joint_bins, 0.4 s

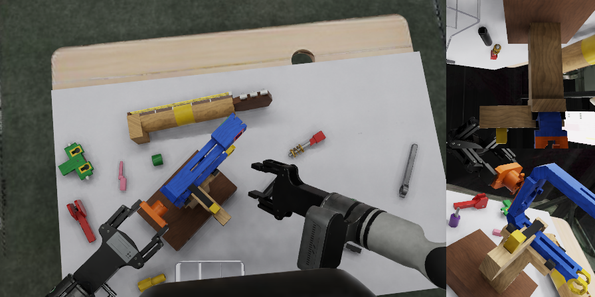R joints -26 110 -119 -108 60 43 263, 245 -58 193, 46 65 -61, 87 -19 45, 43. L joints 28 -116 96 54 56 81 -216, 199 129 217, 64 -76 -13, 76 65 0, 51. Camera 147 14 1018, 19 -2 -98, -11 -99 0

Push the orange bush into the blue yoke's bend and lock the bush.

128 128 128 128 128 128 128 172 127 134 142 128 114 121 133 41
